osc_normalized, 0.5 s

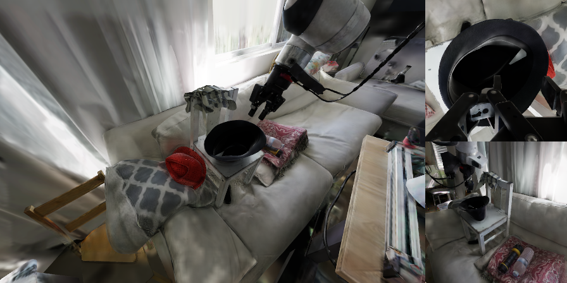R 517 84 464, 21 47 -86, 41 75 51, 48. Camera 325 511 757, 52 -52 -68, -74 -67 -6

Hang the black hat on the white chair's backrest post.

[-0.278, -0.371, -0.401, 0.757, -0.191, -0.070, -0.61]
